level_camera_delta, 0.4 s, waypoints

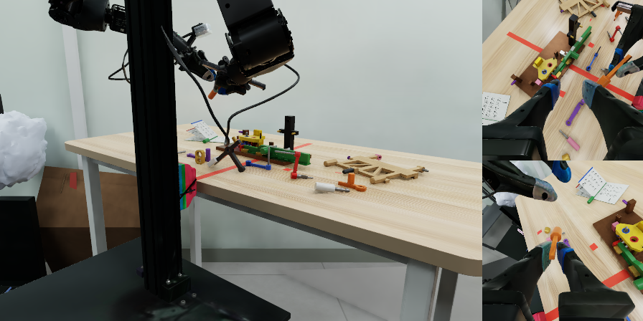R -57 39 854, -52 41 75, 85 33 41, 4. L -76 12 926, 77 63 -10, -16 4 -99, 27. Camera 230, 0 25 97, 100 0 0

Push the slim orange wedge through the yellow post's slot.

R496494509506497503496 L474513494506521485499
